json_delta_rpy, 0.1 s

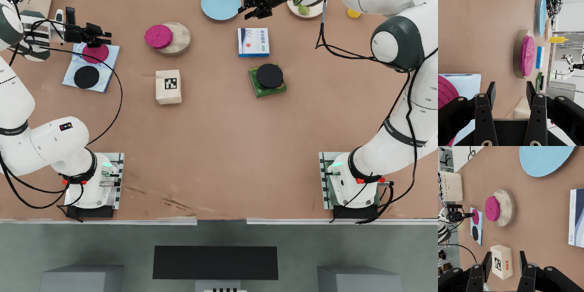R 584 -88 243, 1 77 -64, -1 -64 -77, 43. L 602 515 76, 14 -91 -40, 5 -39 92, 46. Camera -230 13 1121, 29 0 -96, 0 -100 0

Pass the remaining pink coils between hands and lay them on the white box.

{"right": {"grip": 0.49}, "left": {"position": {"x": 3.5, "y": -12.7, "z": -0.9}, "rotation": {"roll": -0.3, "pitch": -0.1, "yaw": -0.6}}}
